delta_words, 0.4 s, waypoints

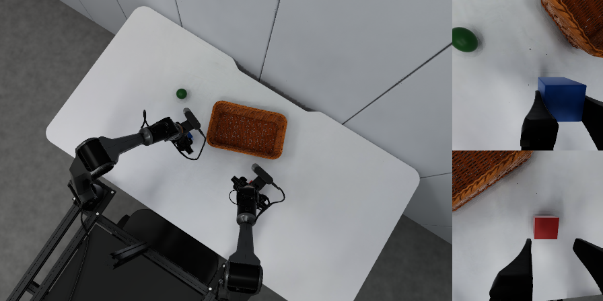R 88 1336 68, 11 99 13, 74 1 -68, 67. L -165 1360 274, 11 99 10, 59 2 -81, 48. Camera 1432, 0 99 16, 100 0 0

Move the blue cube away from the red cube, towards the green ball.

R right 2 down 6 tipaway 0 close 1 L left 31 up 6 away 42 cw 1 tipright 1 close 43
